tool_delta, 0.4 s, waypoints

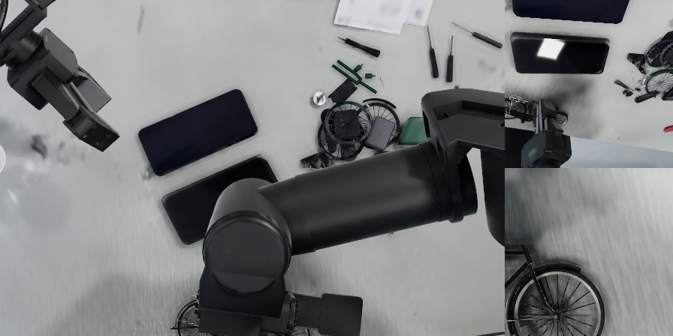R -6 863 -44, 0 100 -1, -12 -1 -99, 3. L -164 703 159, 60 63 -50, 27 -74 -61, 93. Camera 878, 0 99 15, 100 0 0

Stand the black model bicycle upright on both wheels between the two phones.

R498497467502499499497 L500500500500500500501
